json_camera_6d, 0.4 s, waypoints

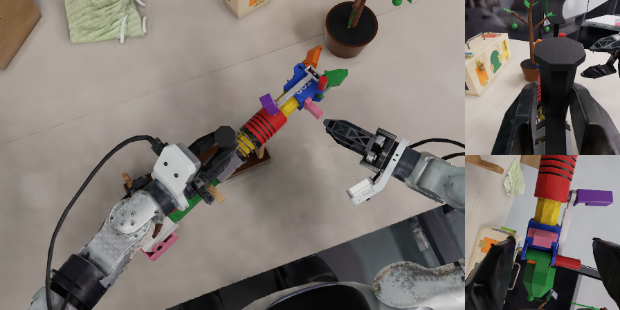R 153 -43 793, -85 -46 25, -24 -7 -97, 62. L -8 -17 729, 73 -63 29, 69 70 -22, 22. Camera 940, 0 -30 -96
{"right": {"position": [0.153, -0.043, 0.793], "rotation": [-0.458, 0.887, 0.052, -0.244, -0.069, -0.967], "gripper": 0.062}, "left": {"position": [-0.008, -0.017, 0.729], "rotation": [0.063, -0.354, -0.933, 0.685, 0.695, -0.217], "gripper": 0.022}}

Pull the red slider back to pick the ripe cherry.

{"right": {"position": [0.169, -0.043, 0.790], "rotation": [-0.461, 0.886, 0.055, -0.246, -0.069, -0.967], "gripper": 0.062}, "left": {"position": [-0.045, -0.017, 0.738], "rotation": [0.139, -0.401, -0.905, 0.581, 0.774, -0.254], "gripper": 0.000}}
